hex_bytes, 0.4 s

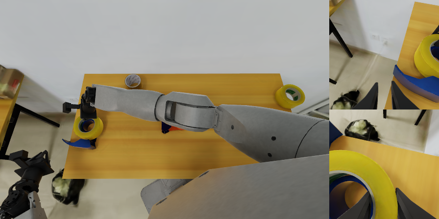R -408 782 278, -54 82 -16, -24 4 97, 30. L -503 691 81, -25 56 79, 95 0 31, 17. Base. Head -29 68. Camera 852, 0 93 37, 100 0 0

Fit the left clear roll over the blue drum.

7EB8257F97EB7F97FBFFF800800800800800800CFF800800800800800
